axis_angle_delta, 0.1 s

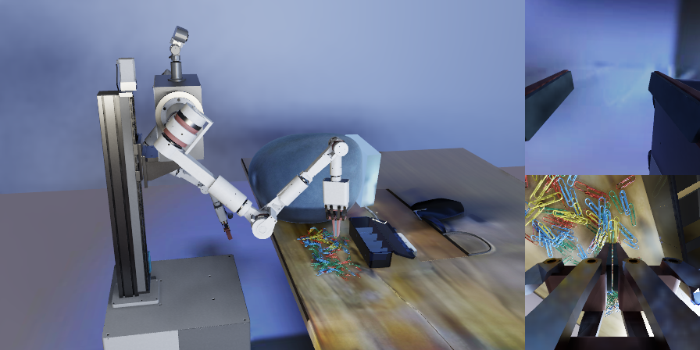R 568 -407 69, 4 -6 -100, 85 -52 7, 1. L 284 432 -336, 30 0 -95, 1 -100 0, 78. Base. Camera 27 -1959 873, 17 92 -34, 98 -18 0

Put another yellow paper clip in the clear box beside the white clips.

right position: 1.3 0.4 0.9; rotation: 0.14 -0.17 -0.97 8.1; gripper: 0.0
left position: 0.0 0.0 0.0
base: 0.0 0.0 0.0
